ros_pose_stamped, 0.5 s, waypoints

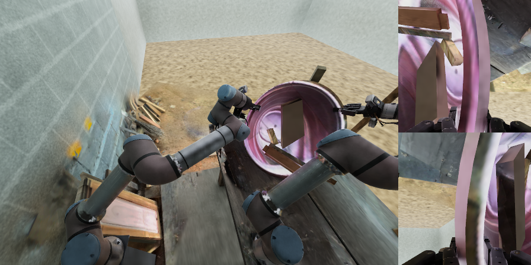R 616 -883 362, 69 58 -43, -61 79 8, 36. L 636 -406 358, 36 -71 -61, 75 61 -27, 37. Camera -57 -57 926, 67 -1 -74, -3 -100 -1
right_pose: {position: {x: 0.6158, y: -0.8831, z: 0.3617}, orientation: {x: -0.254, y: 0.807, z: 0.204, w: 0.492}}
right_gripper: {position: 0.0360}
left_pose: {position: {x: 0.6359, y: -0.4062, z: 0.3585}, orientation: {x: 0.330, y: 0.833, z: -0.295, w: 0.332}}
left_gripper: {position: 0.0366}

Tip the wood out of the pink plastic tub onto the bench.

right_pose: {position: {x: 0.5861, y: -0.9052, z: 0.3889}, orientation: {x: -0.259, y: 0.771, z: 0.171, w: 0.556}}
right_gripper: {position: 0.0000}
left_pose: {position: {x: 0.6210, y: -0.4286, z: 0.3857}, orientation: {x: 0.362, y: 0.796, z: -0.280, w: 0.397}}
left_gripper: {position: 0.0002}
